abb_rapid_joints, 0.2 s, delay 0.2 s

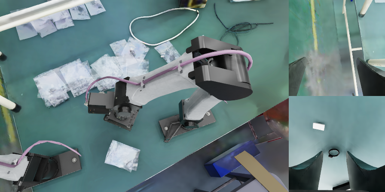R joints 70 86 42 -37 3 20, 72 -51 15, 10 12 -99, 76 -64 0, 41. L joints 60 94 106 -64 46 44, 276 534 320, 84 2 -55, 1 -100 -2, 87. Camera -113 -37 709, 36 -14 -92, -33 -94 1
T_ROB_R: MoveAbsJ [70.0,85.9,41.7,-37.4,3.2,20.2], vmax, fine, tool0;
T_ROB_R: g_MoveTo 41.0;
T_ROB_L: MoveAbsJ [60.4,93.7,106.4,-64.4,46.3,43.7], vmax, fine, tool0;
T_ROB_L: g_MoveTo 87.0;

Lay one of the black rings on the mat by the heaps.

T_ROB_R: MoveAbsJ [70.1,86.1,41.8,-37.4,3.2,19.8], vmax, fine, tool0;
T_ROB_R: g_MoveTo 34.5;
